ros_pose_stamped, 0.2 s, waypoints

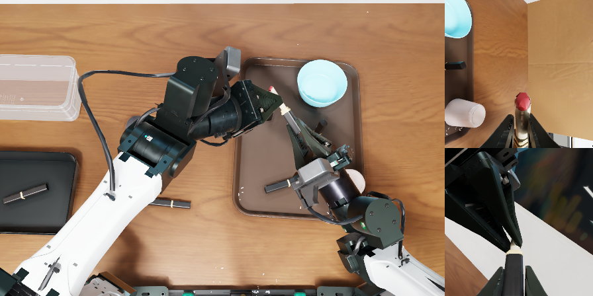R 284 -82 286, 78 56 30, 32 -75 57, 14. L 322 -46 304, 39 -84 -38, -4 -43 90, 9. Camera 26 42 908, 34 0 -94, 0 -100 0
right_pose: {position: {x: 0.2840, y: -0.0816, z: 0.2864}, orientation: {x: 0.477, y: 0.352, z: 0.805, w: 0.009}}
right_gripper: {position: 0.0139}
left_pose: {position: {x: 0.3224, y: -0.0456, z: 0.3037}, orientation: {x: 0.827, y: 0.088, z: 0.178, w: 0.525}}
left_gripper: {position: 0.0092}

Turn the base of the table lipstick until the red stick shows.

right_pose: {position: {x: 0.2814, y: -0.0799, z: 0.2861}, orientation: {x: 0.557, y: 0.200, z: 0.770, w: -0.238}}
right_gripper: {position: 0.0000}
left_gripper: {position: 0.0017}
